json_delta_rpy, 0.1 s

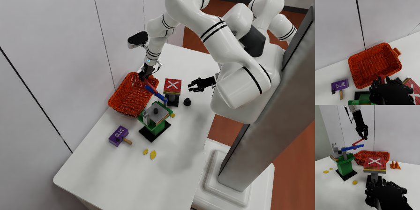R 208 -145 108, 83 40 -38, 43 -90 -1, 27. L 412 2 228, 31 -13 -94, -38 -92 0, 24. Camera 59 662 912, 25 -59 -77, -92 -39 0

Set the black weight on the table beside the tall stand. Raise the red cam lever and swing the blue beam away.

{"right": {"position": {"x": 8.5, "y": -2.5, "z": 14.5}, "rotation": {"roll": -0.3, "pitch": -0.6, "yaw": -1.5}, "grip": 0.41}, "left": {"position": {"x": -0.7, "y": -2.1, "z": 0.3}, "rotation": {"roll": 0.1, "pitch": 0.2, "yaw": -1.1}}}
